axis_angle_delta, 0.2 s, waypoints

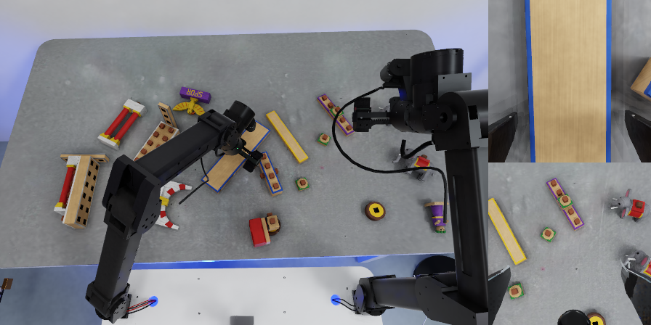R 338 -290 322, 55 -2 -84, -2 -100 1, 88. L 405 8 18, 20 -16 -97, -63 -78 0, 88. Camera 5 -8 847, 41 0 -91, -1 -100 0

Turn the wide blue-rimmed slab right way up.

right position: 0.0 0.0 0.0; rotation: 0.04 0.82 0.57 0.1; gripper: 7.9
left position: -0.1 0.1 -0.1; rotation: 0.84 0.18 0.51 0.7; gripper: 4.7
